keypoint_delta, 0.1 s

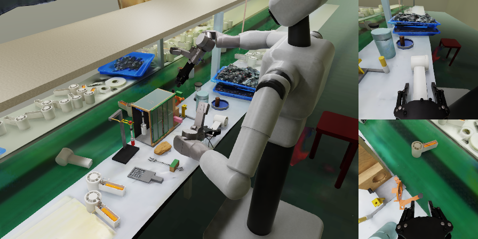R -13 697 1396, -55 82 -16, -28 0 96, 35. L 150 790 1098, 49 36 79, 86 -7 -50, 59. Camera 825, 0 56 83, 100 1 0

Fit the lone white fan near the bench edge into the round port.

R500500500501500496499500504 L503516505495499503503498498
